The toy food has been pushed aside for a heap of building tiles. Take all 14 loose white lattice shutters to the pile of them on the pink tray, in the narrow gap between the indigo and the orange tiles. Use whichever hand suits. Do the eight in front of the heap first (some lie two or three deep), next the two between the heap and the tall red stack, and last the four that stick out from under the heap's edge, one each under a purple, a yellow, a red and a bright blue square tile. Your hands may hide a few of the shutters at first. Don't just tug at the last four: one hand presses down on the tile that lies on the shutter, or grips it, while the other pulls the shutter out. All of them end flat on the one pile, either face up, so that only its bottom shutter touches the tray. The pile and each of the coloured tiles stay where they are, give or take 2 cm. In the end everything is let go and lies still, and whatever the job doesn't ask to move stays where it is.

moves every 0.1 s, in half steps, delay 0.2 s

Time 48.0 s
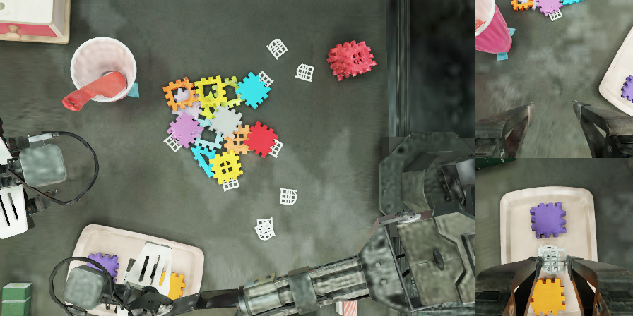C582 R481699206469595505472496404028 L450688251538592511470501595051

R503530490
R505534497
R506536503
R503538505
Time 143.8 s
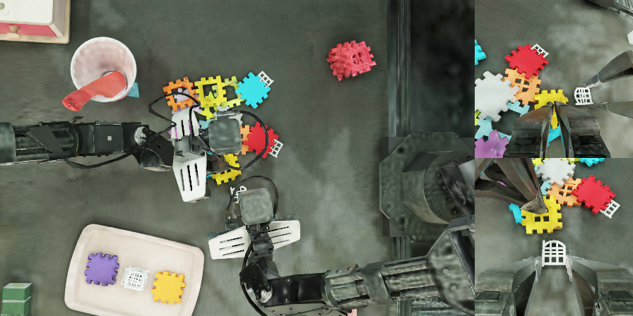C582 R527709239488580559402501479027 L521707255568572485489530595000

R490478488 L521456505504500488500
R490480488 L521456505501500490500
R490480488 L521458505501500490500
R489480490 L520460505501500490500
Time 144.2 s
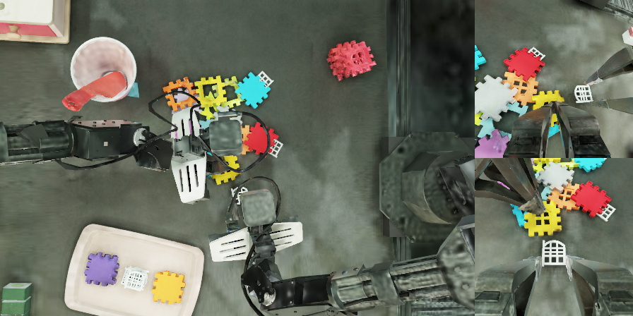C582 R527707239487580559402500479027 L521705254568572485491529595000

R491486493 L518468505501498492500
R495490495 L512480504
R496494497 L506490503
L502496500
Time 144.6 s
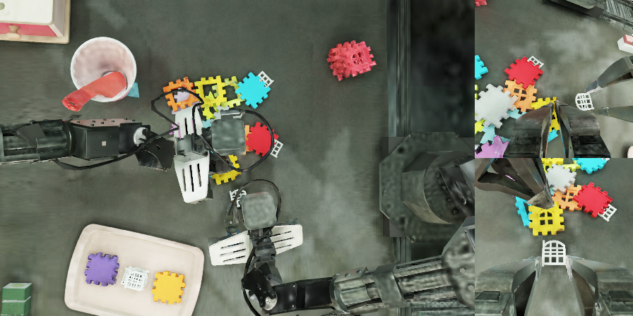C582 R526705238485580559402498478027 L524701255571569485492528596000

hold
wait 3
R482494485500490498500
R462486472500482500500
R449488460500470500500
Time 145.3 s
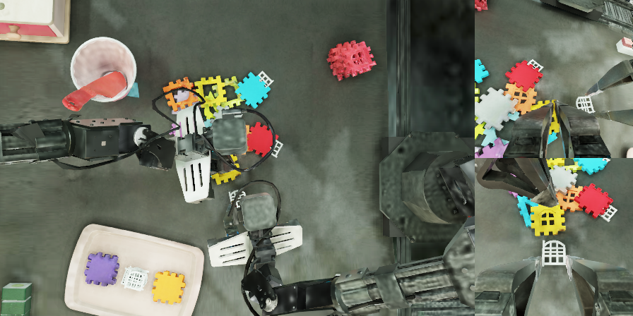C582 R525704237484580558403498476027 L524700255571569485492528596000

R445492458500464500500
R443500457500460498500
R443502457500458498500
R443504457500458498500
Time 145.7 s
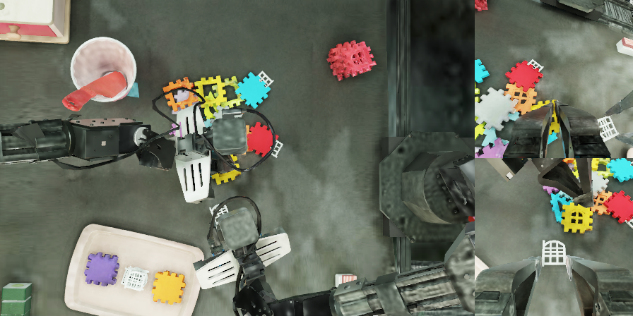C582 R514700229470580552412497453027 L524700255571569485492528596000

R443504457500460498500
R442504455500460498500
R444504456500460498500
R444504456500458500500
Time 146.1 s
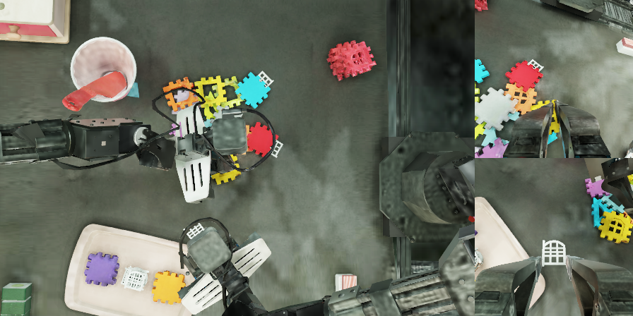C582 R505698222459580544424498435027 L524700255571569485492528596000

R442502455500458500500
R442502457500460500500
R442504457498460498500
R445506462498464498500
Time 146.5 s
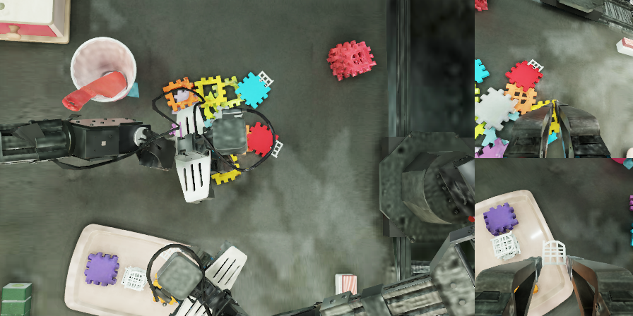C582 R496696213448579532445498416027 L524700255571569485492528596000

R450506471498470500500
R456506480498476500500
R473510492496488499500
R479518495496494499500
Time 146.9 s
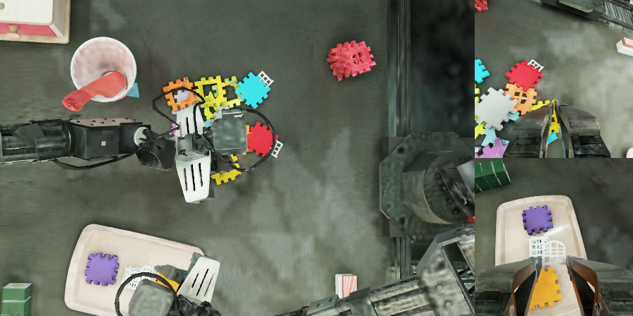C582 R488695206442579520465499406027 L524700255571569485492528596000

R480522495
R480524495498496498500
R482522495498496498500
R482520499498496500500
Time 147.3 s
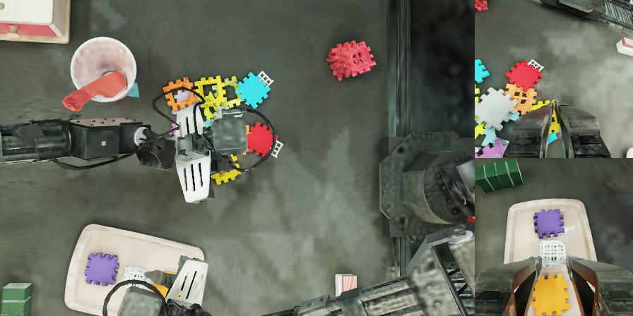C582 R485697204442579517470498405027 L524700255571569485492528596000

R488522502
R491526507
R493524509
R495520509
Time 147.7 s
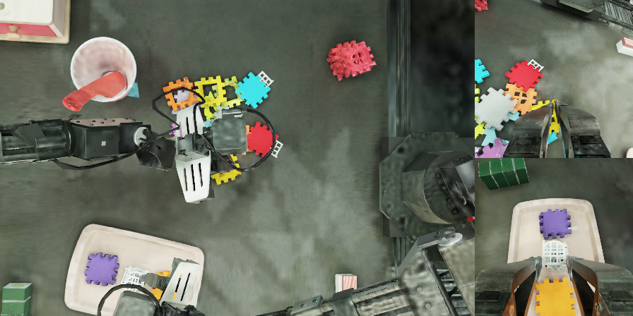C582 R484699203441579515473498404027 L524700255571569485492528596000

R495516509
R497514508
R497514508
R497512508
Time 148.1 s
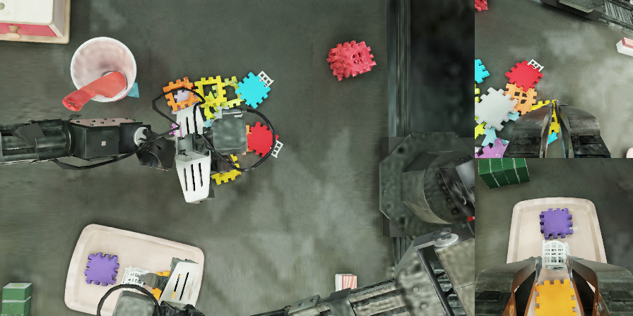C582 R484699203441579515473498404027 L524700255571569485492528596000

R497512508
R497510508
R497506506
R500504502
hold
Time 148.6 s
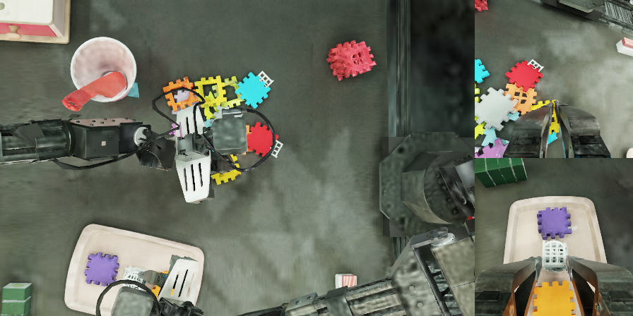C582 R483701204441580516472498404027 L524700255571569485492528596000

hold
hold
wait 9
R500498500500500500514 L511496510500508498500
R500500502500500500508 L519490521503514494500
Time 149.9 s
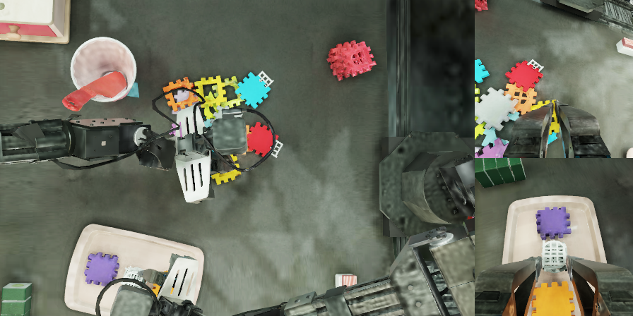C582 R483701204441580516471498404029 L524700255571569485493528596000

R511480510500502500500 L520494529505524491500
R522464517500504498500 L514504530505528491500
R544464533 L511506524503526492500
R558470545500506500500 L508508517501524494500
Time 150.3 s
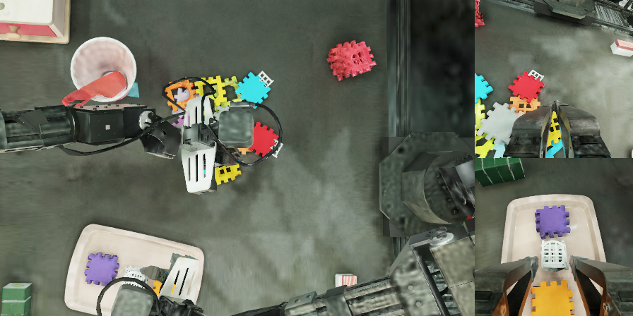C582 R485701205443580516470498405036 L527697259573565478506525597000

R563480554498506502500 L508508513503522494500
R565486556498506502500 L506508513503522494500
R565490556500506500500 L506510515503522494500
R567496554500506500500 L506508517503522492500
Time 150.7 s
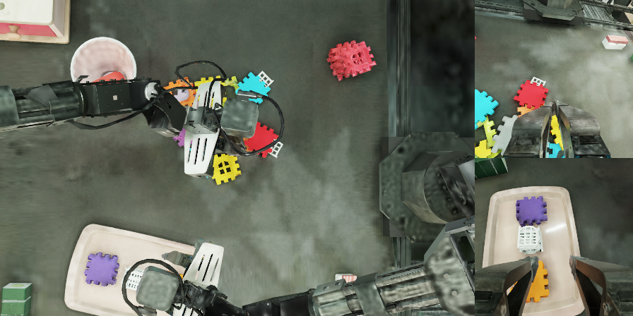C582 R495698213444581518467498406036 L528697262572562469521523595000

R569498554500506500500 L504510517503522492500
R569500556500506500500 L504508517503522494500
R567500556500506498500 L504510515503522494500
R569502554500506498506 L506508515503522492500
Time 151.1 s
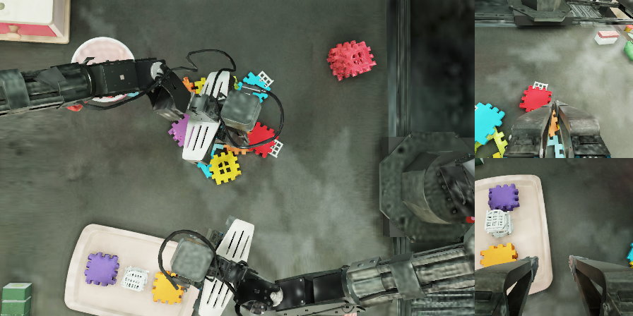C582 R507699222445581520463497407036 L529697265570560461535519592000

R569504556500506498506 L504510515503522492500
R569504554500506498500 L506510517503522494500
R571504555500506498500 L506510515503522494500
R573508557500506498500 L506510513503524492500
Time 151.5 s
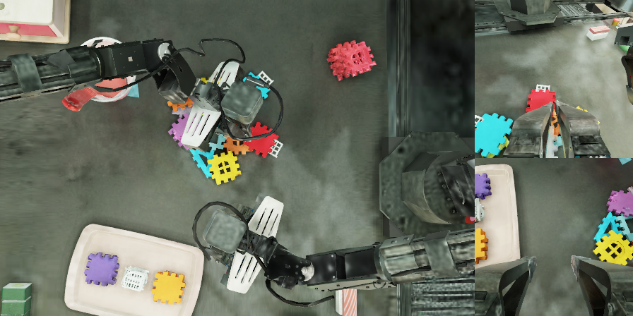C582 R518699231447582522459497409041 L530697268567558453548515587000

R573510557500506498500 L506510513503522492500
R573510557501506496500 L508510511501522492500
R573510555501506496500 L509514509503522492500
R575512555501508496500 L509516507503522494500
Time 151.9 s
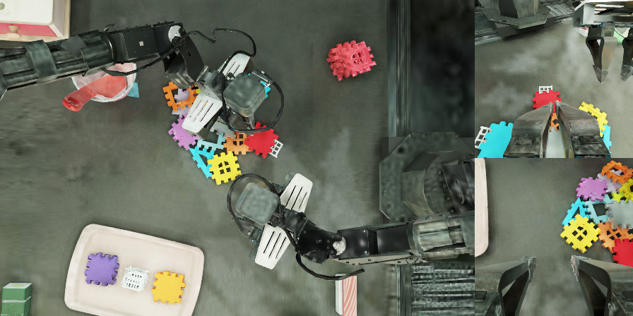C582 R531700241448582523455497411041 L532698270562555445561509578000

R575514555501508496500 L510516501503522494500
R569514552501506496500 L508516497501522494500
R562516545501506494500 L507514495501520494500
R553514538501504494500 L504514499501516494500
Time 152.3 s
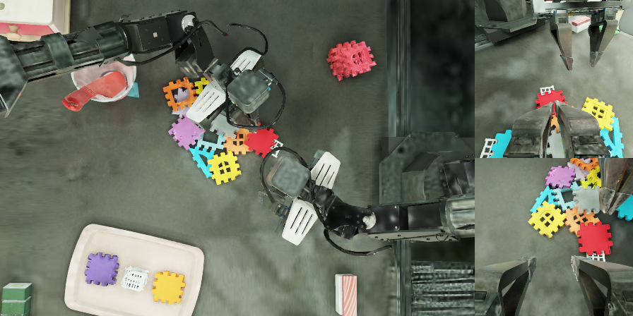C582 R542701250449582525451496413041 L534700271557554438571505570000

R537512524 L504510499501508496500
R525518522 L505512497500506498500
R517524523501502496500 L507512493500506498500
R514526526501504494500 L505514491498506498500
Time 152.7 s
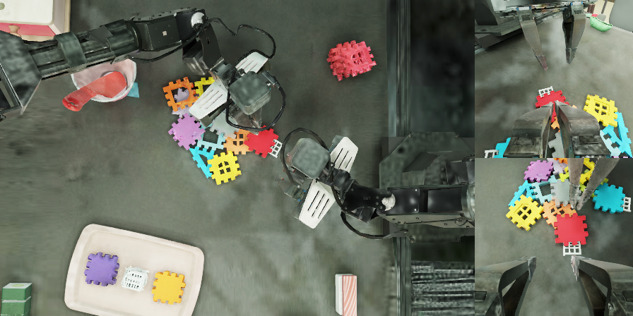C582 R546701254449582526450496413041 L535701271554554436575503566000

R517528523501502492500 L506512487498506498500
R518526519501500492500 L506510487498506498500
R518526517501500492500 L506510485498506498500
R518526517501500492500 L507510483498506498500
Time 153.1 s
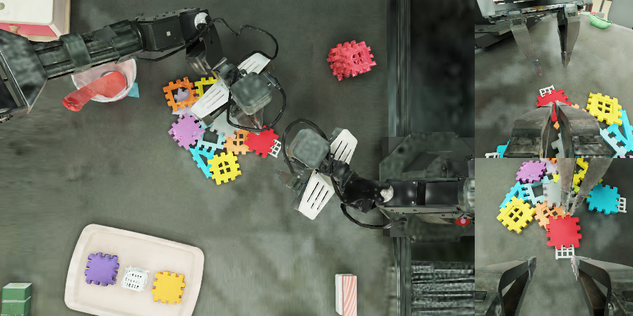C582 R546703257449582526449496414041 L535703271553554435577502564000

R518526517501502494500 L506510485500506498500
R514524512501502494500 L505508482500506498500
R515520506503500492500 L504506484
R516516502503498492500 L502504486
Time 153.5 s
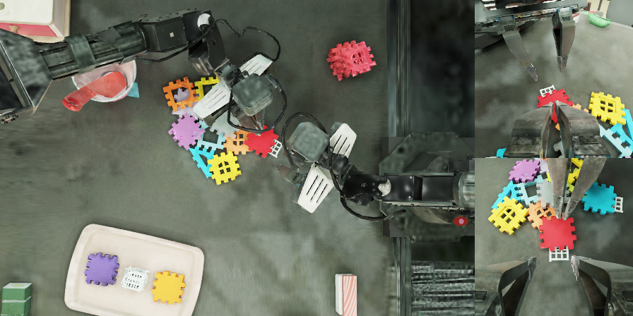C582 R546704260449582527448496415041 L536704270553554434578500563000

R516516502501500492500 L502504486
R516514502501500494500 L502502488
R516514502501500494500 L502502488
R512512502 L501502490
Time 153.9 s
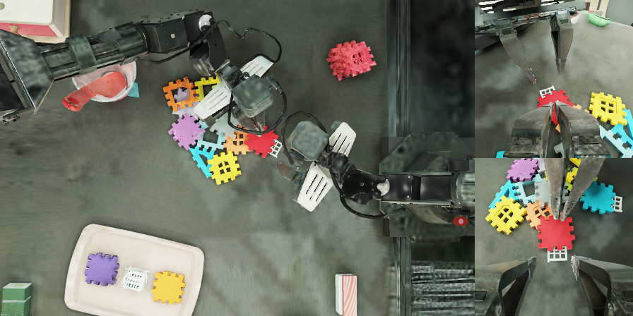C582 R547705260450582527448497414041 L536704269552554434578500562000

R506508501 L501502494
R504504501
hold
hold
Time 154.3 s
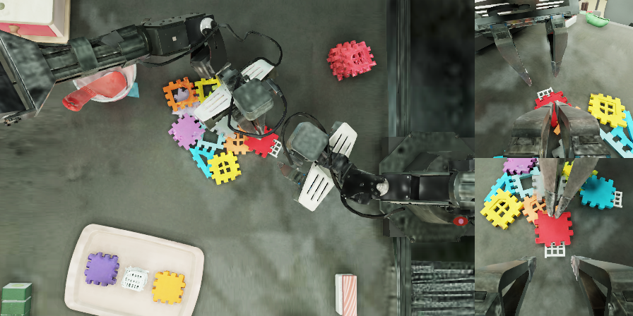C582 R548706260452583527449498414041 L536704268552553433579500561000

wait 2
R491508505 L501506496
R484514510 L503512492
R480512511 L505512495
R481510507 L503512494
